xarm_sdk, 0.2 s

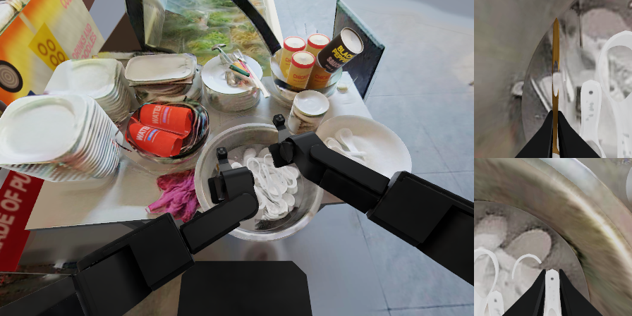R 560 -102 64, 38 14 -91, 34 -94 0, 14. L 449 68 47, 24 21 -95, 28 -95 -14, 5. Base. Camera 220 28 638, 50 0 -87, 0 -100 -1
right.set_servo_cartesian([559.5, -102.0, 64.4, -179.9, -24.1, 19.7])
right.set_gripper_position(122)
left.set_servo_cartesian([448.7, 68.1, 46.9, -171.6, -16.4, 14.0])
left.set_gripper_position(39)
base.move(0.0, 0.0, 0.0)

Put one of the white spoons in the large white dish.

right.set_servo_cartesian([560.2, -102.8, 66.2, -179.9, -24.1, 19.7])
right.set_gripper_position(0)
left.set_servo_cartesian([444.9, 65.5, 46.2, -171.9, -15.9, 13.9])
left.set_gripper_position(0)
